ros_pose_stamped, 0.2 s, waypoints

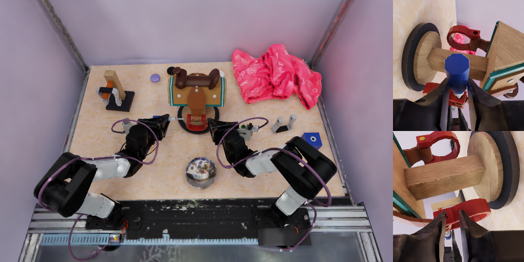R 344 -62 116, 94 22 -27, -27 -1 -96, 20. L 354 119 130, 94 -22 -26, 27 -2 96, 22. Camera -161 -26 951, 49 2 -87, 0 -100 -3
right_pose: {position: {x: 0.3442, y: -0.0623, z: 0.1156}, orientation: {x: -0.611, y: 0.510, z: -0.363, w: 0.485}}
right_gripper: {position: 0.0200}
left_pose: {position: {x: 0.3542, y: 0.1187, z: 0.1301}, orientation: {x: 0.614, y: 0.505, z: 0.366, w: 0.484}}
left_gripper: {position: 0.0218}

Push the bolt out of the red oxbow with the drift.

right_pose: {position: {x: 0.3490, y: -0.0593, z: 0.1250}, orientation: {x: -0.597, y: 0.514, z: -0.361, w: 0.499}}
right_gripper: {position: 0.0210}
left_pose: {position: {x: 0.3551, y: 0.1186, z: 0.1319}, orientation: {x: 0.613, y: 0.505, z: 0.367, w: 0.485}}
left_gripper: {position: 0.0089}
